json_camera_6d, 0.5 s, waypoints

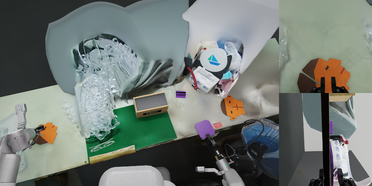R 393 256 1134, -37 -83 41, -1 -44 -90, 27. L -549 190 1077, -15 -4 99, 94 -30 13, 12. Camera 1133, -1 -44 -90
{"right": {"position": [0.393, 0.256, 1.134], "rotation": [-0.928, 0.338, -0.155, -0.011, -0.442, -0.897], "gripper": 0.027}, "left": {"position": [-0.549, 0.190, 1.077], "rotation": [-0.290, -0.953, -0.087, 0.945, -0.300, 0.134], "gripper": 0.012}}

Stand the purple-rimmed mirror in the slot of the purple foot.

{"right": {"position": [0.393, 0.254, 1.134], "rotation": [-0.930, 0.334, -0.151, -0.011, -0.435, -0.900], "gripper": 0.000}, "left": {"position": [-0.549, 0.190, 1.077], "rotation": [-0.291, -0.953, -0.087, 0.944, -0.301, 0.134], "gripper": 0.011}}
